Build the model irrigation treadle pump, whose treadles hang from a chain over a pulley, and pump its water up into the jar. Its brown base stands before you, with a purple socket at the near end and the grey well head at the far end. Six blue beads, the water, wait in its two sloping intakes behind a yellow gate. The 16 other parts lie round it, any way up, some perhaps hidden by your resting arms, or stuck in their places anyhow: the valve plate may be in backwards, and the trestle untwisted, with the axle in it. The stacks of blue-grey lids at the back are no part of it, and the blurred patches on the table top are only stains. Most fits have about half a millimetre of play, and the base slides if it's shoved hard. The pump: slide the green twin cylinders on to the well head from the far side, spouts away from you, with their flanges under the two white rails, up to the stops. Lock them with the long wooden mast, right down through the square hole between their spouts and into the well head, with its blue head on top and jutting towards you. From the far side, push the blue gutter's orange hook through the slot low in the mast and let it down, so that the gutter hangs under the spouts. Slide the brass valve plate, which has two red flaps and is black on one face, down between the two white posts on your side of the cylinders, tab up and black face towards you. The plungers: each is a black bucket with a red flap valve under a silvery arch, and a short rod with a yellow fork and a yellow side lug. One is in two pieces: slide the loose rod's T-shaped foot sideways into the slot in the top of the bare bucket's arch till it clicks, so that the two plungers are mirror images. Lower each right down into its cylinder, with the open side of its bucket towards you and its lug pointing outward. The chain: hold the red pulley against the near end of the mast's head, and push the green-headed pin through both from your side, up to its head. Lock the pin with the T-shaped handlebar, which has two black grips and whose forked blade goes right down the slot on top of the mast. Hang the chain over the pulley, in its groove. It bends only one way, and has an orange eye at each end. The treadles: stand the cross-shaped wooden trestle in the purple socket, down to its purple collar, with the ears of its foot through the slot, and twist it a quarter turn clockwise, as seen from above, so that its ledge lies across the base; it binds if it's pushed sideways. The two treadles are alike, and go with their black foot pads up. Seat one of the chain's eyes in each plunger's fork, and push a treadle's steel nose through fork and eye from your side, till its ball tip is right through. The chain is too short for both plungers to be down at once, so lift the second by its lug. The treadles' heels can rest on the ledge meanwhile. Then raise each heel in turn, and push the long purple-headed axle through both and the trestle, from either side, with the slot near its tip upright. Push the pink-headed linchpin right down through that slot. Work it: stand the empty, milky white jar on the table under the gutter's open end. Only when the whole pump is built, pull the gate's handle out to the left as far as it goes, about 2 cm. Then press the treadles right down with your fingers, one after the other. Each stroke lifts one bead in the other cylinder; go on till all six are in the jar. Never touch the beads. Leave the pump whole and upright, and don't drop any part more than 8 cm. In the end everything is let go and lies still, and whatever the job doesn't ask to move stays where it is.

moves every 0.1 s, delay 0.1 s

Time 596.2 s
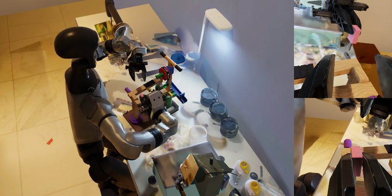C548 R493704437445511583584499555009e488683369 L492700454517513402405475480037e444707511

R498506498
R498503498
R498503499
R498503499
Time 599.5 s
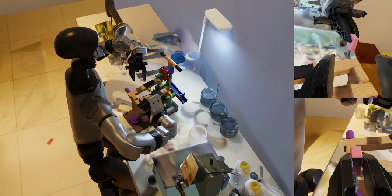C548 R492708436445512583583500555009e488684369 L492700454517513402405475480037e444707511

R500505500
R499506500
R499506500
R500506500
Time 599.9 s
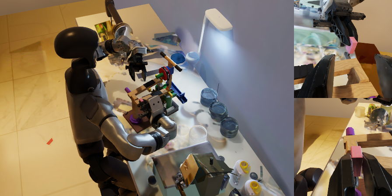C548 R492710436445512583583500555009e488685369 L492700454517513402405475480037e444707511

R500505500
R500505500
R499505500
R500504500
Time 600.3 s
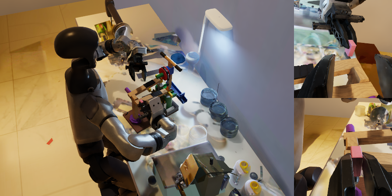C548 R492711436445512583583500555009e489686369 L492700454517513402405475480037e444707511

R500503500
hold
hold
hold
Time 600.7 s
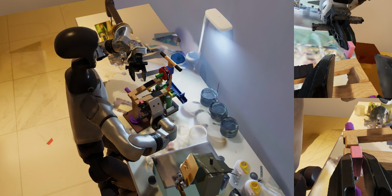C548 R493712436445512583584500555009e489687370 L492700454517513402405475480037e444707511

R499502500
R498503500
R499502500
R499502500
R499502500
R499502500
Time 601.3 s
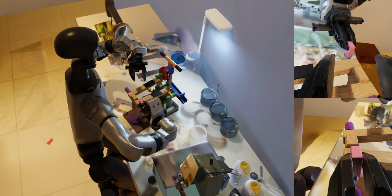C548 R493712436446512583584500555009e489687370 L492700454517513402405475480037e444707511

R499502500
R499502500
R499502500
R499502500
R499502500
R499502500
R499502500
R499502499499500501518
R499502499499500501518
R500500500500500501513
R501498501
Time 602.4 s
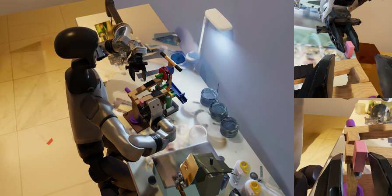C548 R492713436446513583584501555025e489687370 L492700454517513402405475480037e444707511

R501498501
R501498500
R501498500
R506496492
R511495484
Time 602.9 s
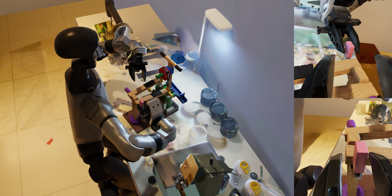C548 R492713436445513583583502555026e489687370 L492700454517513402405475480037e444707511

R516492481502502500500
R518490482502503500500
R519487494503509503500
R520485504504513505500
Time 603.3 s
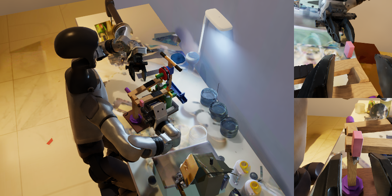C548 R497712430446512584584503554026e488686369 L492700454517513402405475480037e444707511

R521485513504517507500
R522486517503519508500
R523488517502520508508
R523490516502521508508
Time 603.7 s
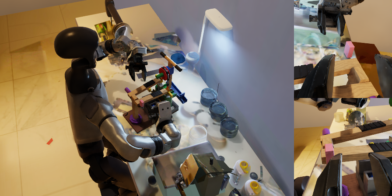C548 R504709435464506593593510536028e487685368 L492700454517513402405475480037e444707511

R523493515501521508513
R523494514500521507509
R523497512499521507511
R523499510498521507507
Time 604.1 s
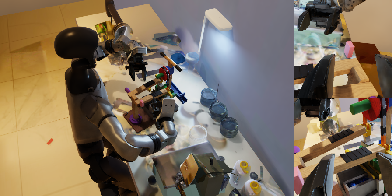C548 R512708440488505599598519510043e487684368 L492700454517513402405475480037e444707511

R523501508498520506512
R523502507497520506510
R523504505496521505511
R522505503496521505507
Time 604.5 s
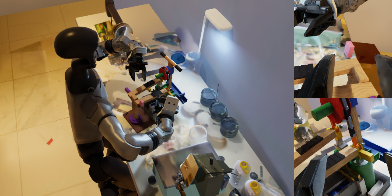C548 R520710443513510599595526484058e486683368 L492700454517513402405475480037e444707511

R521507500495521504512
R521508499495521504510
R520508497495520503511
R519509496495520503507
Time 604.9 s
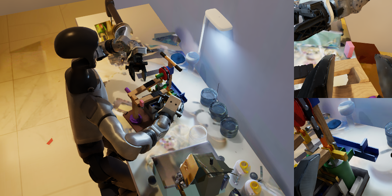C548 R527714442538519591586529458072e487683368 L492700454517513402405475480037e444707511

R519509493494520503507e501508500
R518510492494520503500e501509501
R518506491494520501500
R517504491494519499500
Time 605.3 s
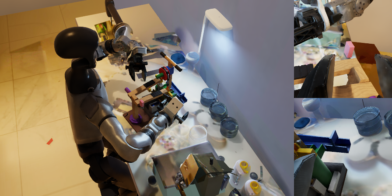C548 R534720439558530576571529435080e487686368 L492700454517513402405475480037e444707511

R515508488493519500500
R513508486493519500500
R511509484493520501500
R510509483493520501500
